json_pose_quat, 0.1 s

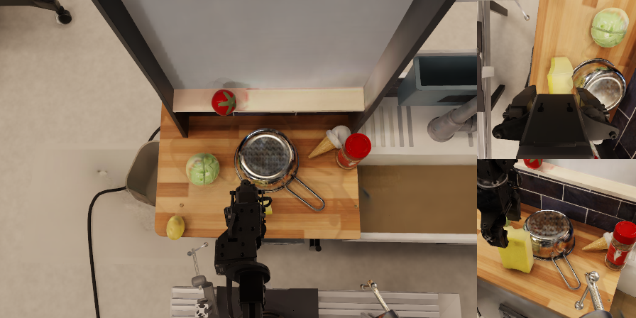R 211 28 124, 12 2 -99, 97 20 12, 49. Camera 149 0 785, 22 8 -97, 3 -100 -7
{"arm": {"position": [0.211, 0.028, 0.124], "rotation": [0.041, 0.629, 0.775, 0.045], "gripper": 0.049}}

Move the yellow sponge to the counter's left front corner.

{"arm": {"position": [0.215, 0.026, 0.111], "rotation": [0.044, 0.630, 0.774, 0.048]}}
